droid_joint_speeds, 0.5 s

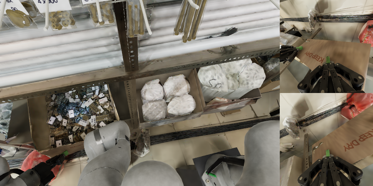R joints -82 -70 142 -101 -103 187 29, 276 154 113, 48 15 -86, 20 94 27, 0. L joints -66 -89 144 -127 -134 194 49, 252 377 115, 53 -54 -66, 15 82 -55, 0. Camera 100 -10 1002, 43 -10 -90, -22 -98 0

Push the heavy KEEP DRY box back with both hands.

[-0.23, 0.09, 0.13, 0.04, -0.10, -0.06, -0.08, 1.00, -0.23, 0.17, -0.03, -0.08, -0.07, -0.25, -0.09, 1.00]
